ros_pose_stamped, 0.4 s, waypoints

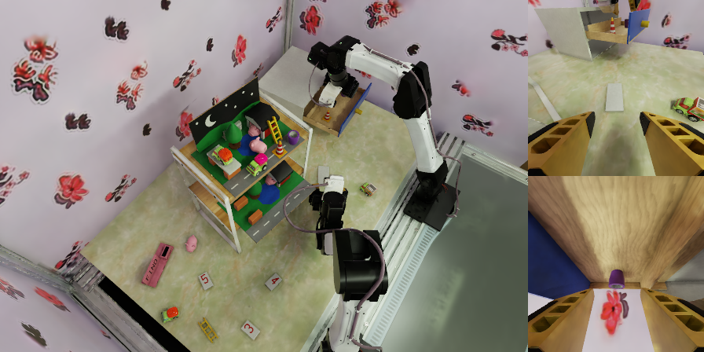R 425 -444 140, -3 -47 -88, 100 0 -4, 57. L 270 -106 63, 45 -81 -38, -88 -48 -2, 59. Camera 119 448 1024, 31 -42 -86, -81 -59 0
right_pose: {position: {x: 0.4251, y: -0.4438, z: 0.1401}, orientation: {x: 0.682, y: 0.689, z: -0.185, w: 0.161}}
right_gripper: {position: 0.0566}
left_pose: {position: {x: 0.2703, y: -0.1055, z: 0.0629}, orientation: {x: 0.713, y: -0.427, z: 0.482, w: 0.277}}
left_gripper: {position: 0.0593}

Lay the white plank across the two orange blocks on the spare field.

right_pose: {position: {x: 0.4231, y: -0.4494, z: 0.1592}, orientation: {x: 0.686, y: 0.680, z: -0.185, w: 0.182}}
right_gripper: {position: 0.0578}
left_pose: {position: {x: 0.2715, y: -0.1000, z: 0.0486}, orientation: {x: 0.730, y: -0.421, z: 0.467, w: 0.270}}
left_gripper: {position: 0.0595}
